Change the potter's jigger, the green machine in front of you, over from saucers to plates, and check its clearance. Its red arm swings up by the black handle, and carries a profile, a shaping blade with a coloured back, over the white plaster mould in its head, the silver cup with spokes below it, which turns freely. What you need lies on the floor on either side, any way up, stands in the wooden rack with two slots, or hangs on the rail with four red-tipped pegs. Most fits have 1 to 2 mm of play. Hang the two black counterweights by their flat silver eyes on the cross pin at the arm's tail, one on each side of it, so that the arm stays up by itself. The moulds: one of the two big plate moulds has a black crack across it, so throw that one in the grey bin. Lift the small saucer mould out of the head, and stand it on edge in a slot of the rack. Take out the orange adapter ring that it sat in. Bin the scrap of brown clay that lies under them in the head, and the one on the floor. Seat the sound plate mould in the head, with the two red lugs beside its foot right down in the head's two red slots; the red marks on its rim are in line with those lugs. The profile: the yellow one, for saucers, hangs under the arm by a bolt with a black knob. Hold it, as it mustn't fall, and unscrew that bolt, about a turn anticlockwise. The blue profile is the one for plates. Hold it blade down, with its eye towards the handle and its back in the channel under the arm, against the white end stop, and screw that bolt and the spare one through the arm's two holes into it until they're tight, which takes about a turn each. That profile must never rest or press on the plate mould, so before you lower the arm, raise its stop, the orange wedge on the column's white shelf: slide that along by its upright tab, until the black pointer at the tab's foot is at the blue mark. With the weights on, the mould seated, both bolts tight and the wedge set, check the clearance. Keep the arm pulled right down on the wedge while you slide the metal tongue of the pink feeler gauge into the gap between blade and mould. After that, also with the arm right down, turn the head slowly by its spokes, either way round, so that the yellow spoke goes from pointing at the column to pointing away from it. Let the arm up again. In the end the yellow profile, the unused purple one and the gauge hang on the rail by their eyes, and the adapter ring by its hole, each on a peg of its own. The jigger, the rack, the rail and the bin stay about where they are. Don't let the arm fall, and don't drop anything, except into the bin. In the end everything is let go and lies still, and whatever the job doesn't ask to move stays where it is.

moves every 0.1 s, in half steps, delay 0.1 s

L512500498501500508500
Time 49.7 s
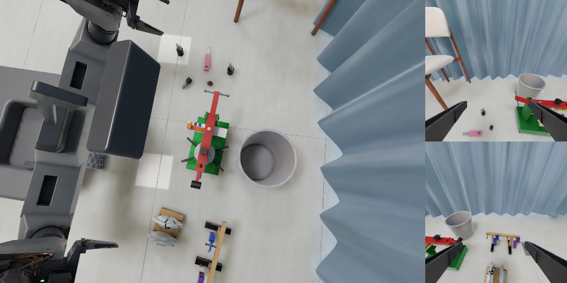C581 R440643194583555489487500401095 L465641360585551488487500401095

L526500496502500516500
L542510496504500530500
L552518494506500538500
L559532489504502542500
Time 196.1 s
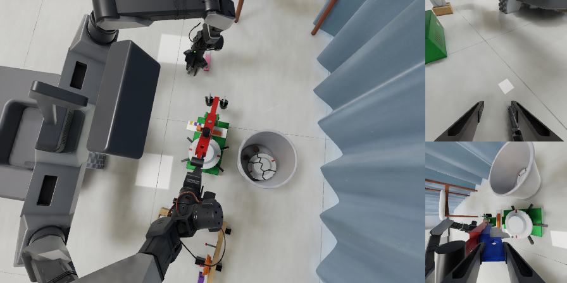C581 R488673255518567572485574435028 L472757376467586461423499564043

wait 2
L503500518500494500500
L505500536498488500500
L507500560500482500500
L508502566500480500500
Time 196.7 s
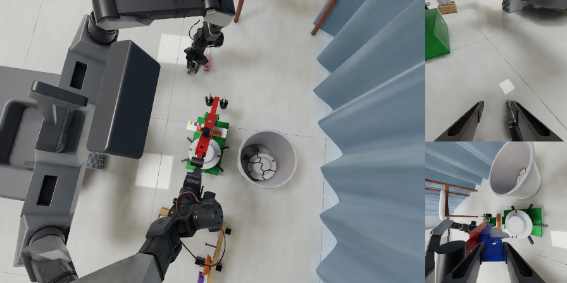C581 R488673255518567572485574435028 L473757381469586459419500559043

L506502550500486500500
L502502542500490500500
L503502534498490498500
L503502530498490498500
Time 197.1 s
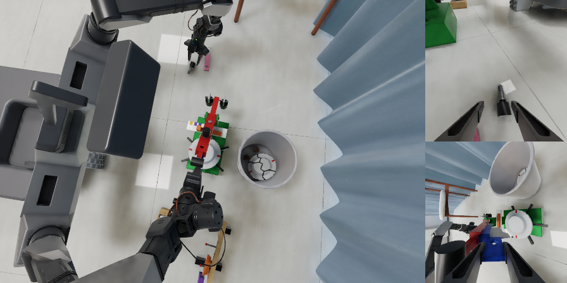C581 R488673255518567572485574435028 L474757391474586456413499550043

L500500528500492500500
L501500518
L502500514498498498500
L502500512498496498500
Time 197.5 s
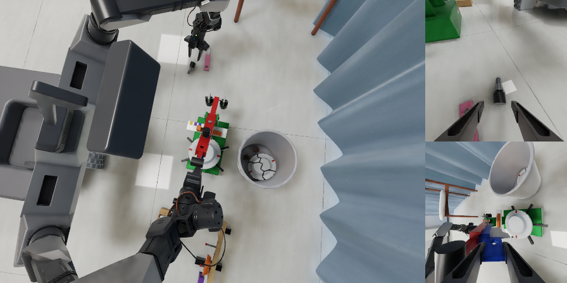C581 R488673255518567572485574435028 L475757396476586455411499545043

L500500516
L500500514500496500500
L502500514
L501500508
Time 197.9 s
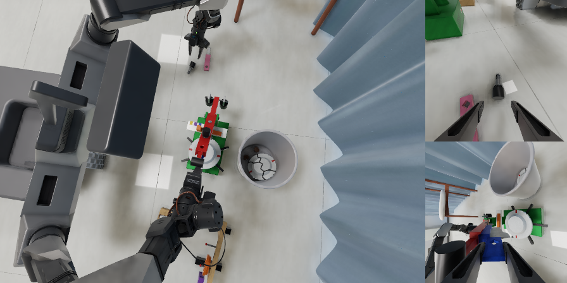C581 R488673255518567572485574435028 L475757399478586454409499542043

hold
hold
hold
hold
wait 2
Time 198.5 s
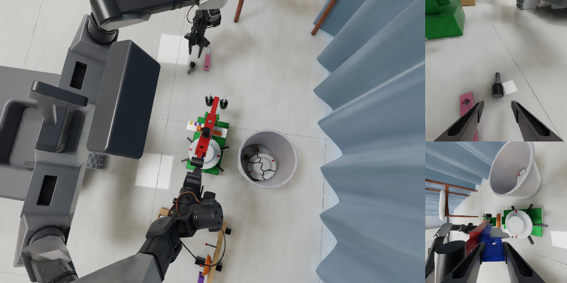C581 R488673255518567572485574435028 L475757399478586454409499542043

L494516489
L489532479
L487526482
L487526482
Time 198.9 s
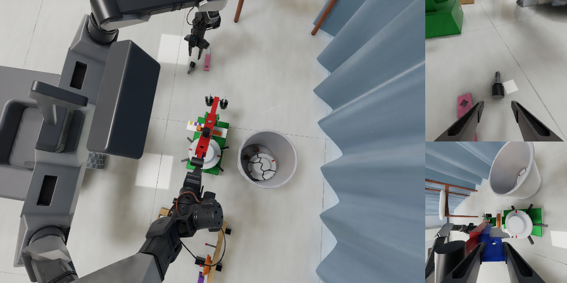C581 R488673255518567572485574435028 L475760398478586454410500543043

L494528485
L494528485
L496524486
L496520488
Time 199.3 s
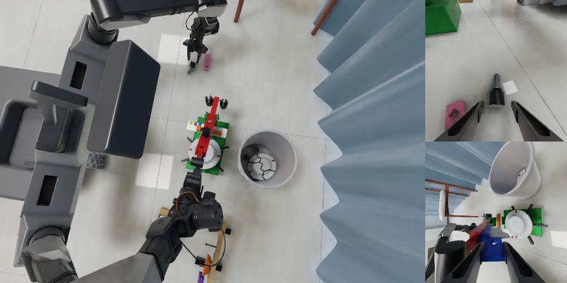C581 R488673255518567572485574435028 L473765395478586454409499542043

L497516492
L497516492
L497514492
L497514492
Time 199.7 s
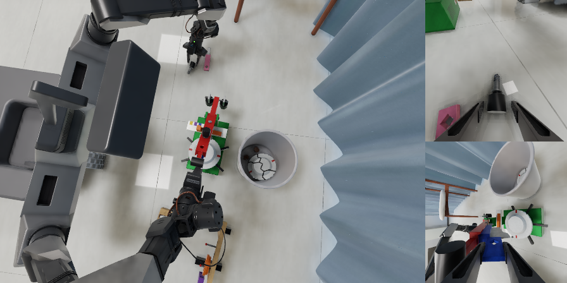C581 R488673255518567572485574435028 L472768394478586454409500542043

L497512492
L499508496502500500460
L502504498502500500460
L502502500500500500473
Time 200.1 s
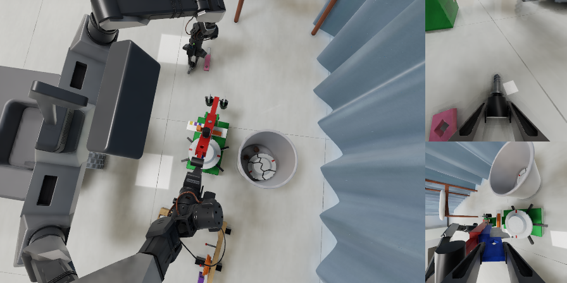C581 R488673255518567572485574435028 L472769393478586454410500543027

L502502500500500500475
L500502500502500502475
L500502500502500502475
hold
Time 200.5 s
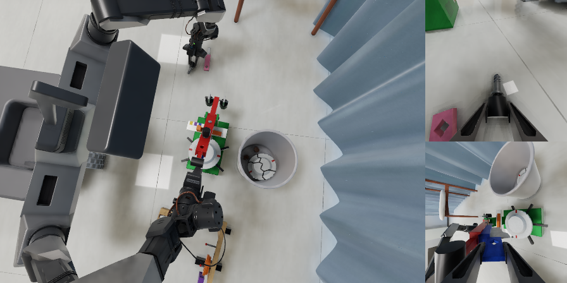C581 R488673255518567572485574435028 L472769393478586454409500542026

hold
hold
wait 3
L500476500
L502450502500500498490
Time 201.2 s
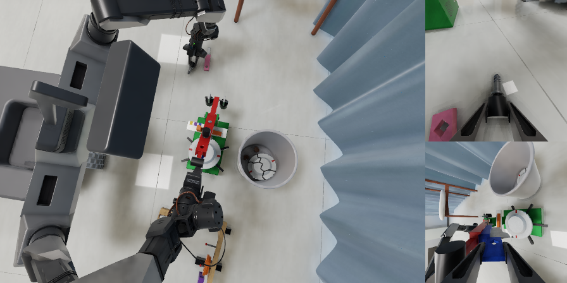C581 R488673255518567572485574435028 L472769393478586454410499543026

L505430493497498494490
L513424490497500490490
L512416462494502485490
L512408435492504477490
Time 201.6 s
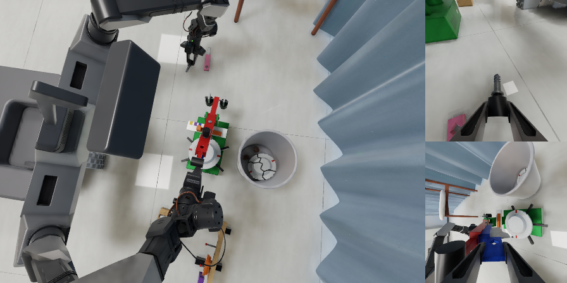C581 R488673255518567572485574435028 L471757389481586453410503543026

L513398423492504477490
L516394421495504479490
L521394424496506476490
L521394424497506478490
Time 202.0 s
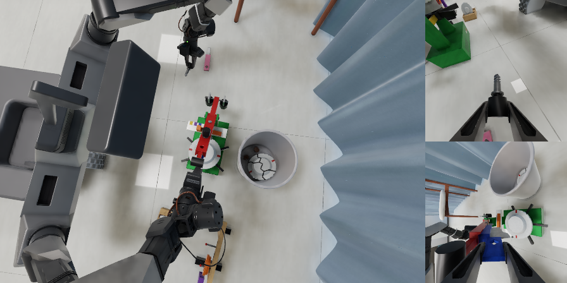C581 R488673255518567572484574435028 L472742376491587452413516546026

L519394424499508478490
L517396425501510478490
L515398423501510478490
L516398421501512478490
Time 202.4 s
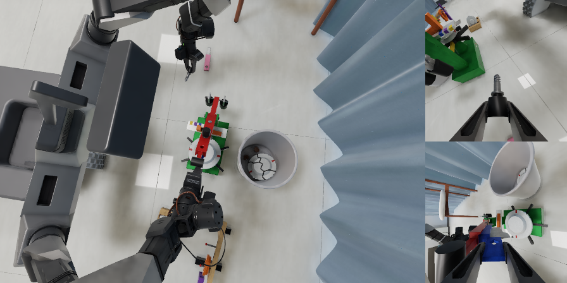C581 R488673255518567572484574435028 L475724361500588452418528550026

L516400419502514475490
L516400417502516473490
L515402415502516471490
L517402412501516467490
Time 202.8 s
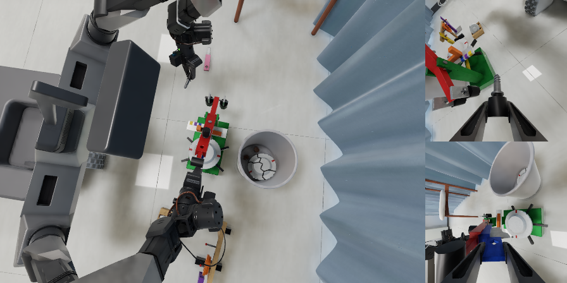C581 R488673255518567572484574435028 L477707346509589455428537558026

L519404410501516464490
L521404410501514464490
L522406408499514464490
L526404405494514462490
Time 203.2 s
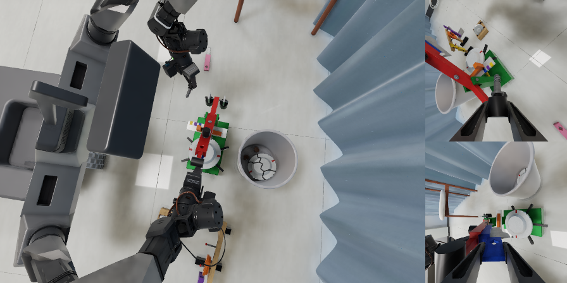C581 R488673255518567572484574435028 L481690329526587458443549566026

L524406407494512462490
L524406407494510462490
L520408408495510464490
L520408408495510466490
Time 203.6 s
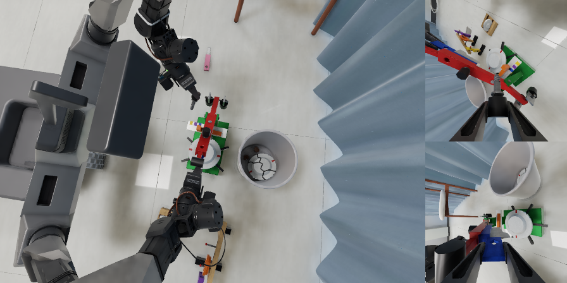C581 R488673255518567572484574435028 L487672310547577457464562570026

L520416404499510466490
L521422400503510465490
L516454417504510473490
L513482441503508481490
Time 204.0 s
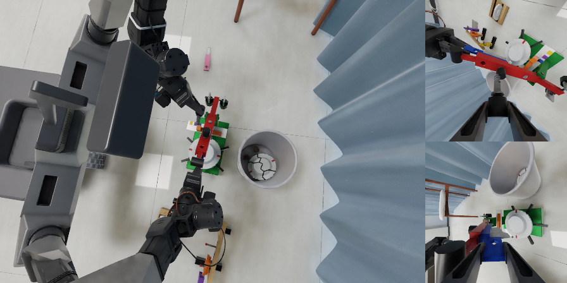C581 R488673255518567572484574435028 L491657293562565455482567572026

L511500464506506487490
L510500470507506491490
L507500481505504493490
L504506487
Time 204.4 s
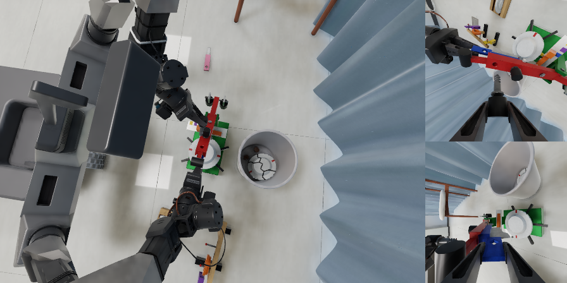C581 R488673255518567572484574435028 L493656287565562456488565575026

L500512490
L500512488
L500512490
L502512490
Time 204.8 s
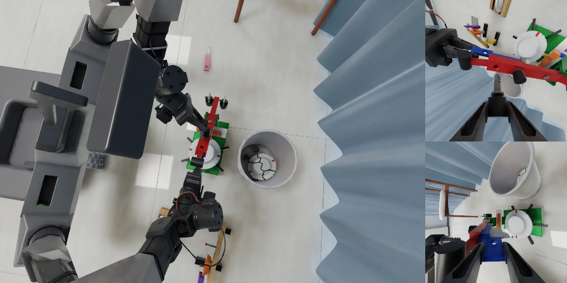C581 R488673255518567572484574435028 L493658285565562456489565575026

L502512490504502497490
L503506493
hold
hold
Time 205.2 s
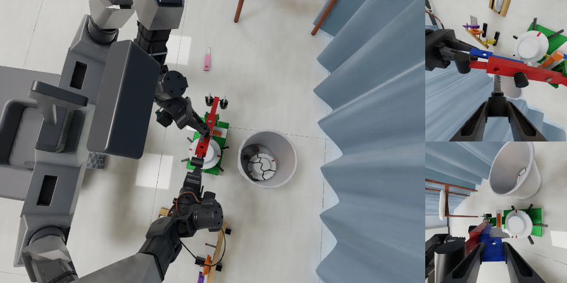C581 R488673255518567572484574435028 L493660283566562457489565575026

hold
hold
L499510496500502498490
L495520491
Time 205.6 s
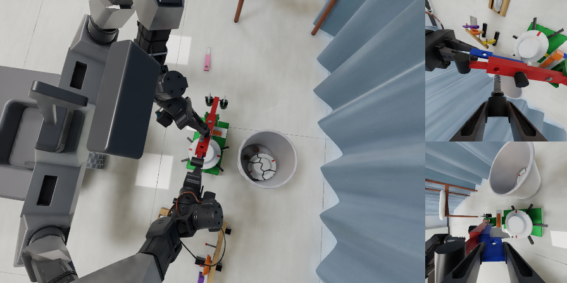C581 R488673255518567572484574435028 L493659283566561456490565575026

L491522491
L489522494
L497516490500502498490
L498514486
